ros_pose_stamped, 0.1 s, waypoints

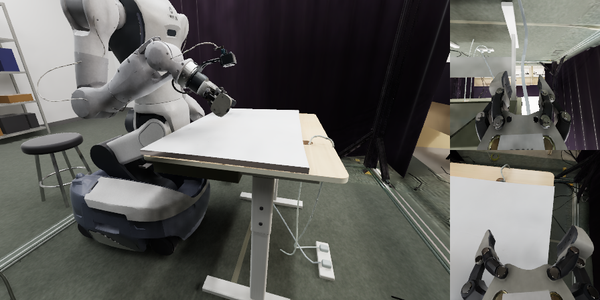R 453 -238 122, 80 12 -58, 16 -99 2, 126. L 145 479 -234, 67 5 -74, -7 100 0, 56. Camera 614 -804 222, -30 88 -36, 95 31 -2
right_pose: {position: {x: 0.4528, y: -0.2380, z: 0.1221}, orientation: {x: -0.886, y: -0.077, z: -0.457, w: 0.028}}
right_gripper: {position: 0.1262}
left_pose: {position: {x: 0.1452, y: 0.4786, z: -0.2338}, orientation: {x: -0.033, y: 0.931, z: 0.012, w: 0.363}}
left_gripper: {position: 0.0557}

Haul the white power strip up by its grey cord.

left_pose: {position: {x: 0.1507, y: 0.4762, z: -0.2383}, orientation: {x: -0.030, y: 0.932, z: 0.011, w: 0.361}}
left_gripper: {position: 0.0548}
